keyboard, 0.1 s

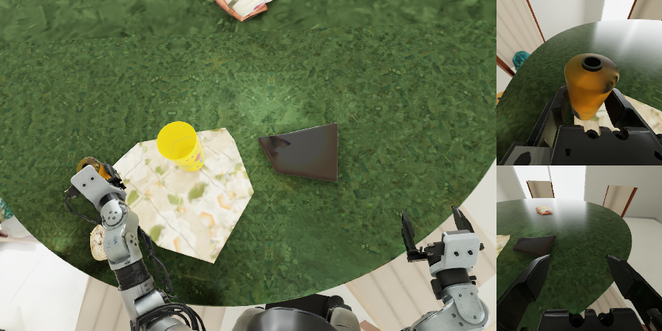R 255 707 115, -8 26 96, 100 2 8, 82. L -433 771 234, -59 37 72, 78 2 63, 47. Camera 866, -11 95 30, 99 11 0

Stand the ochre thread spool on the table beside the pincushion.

L> a5 f1 s5 x11
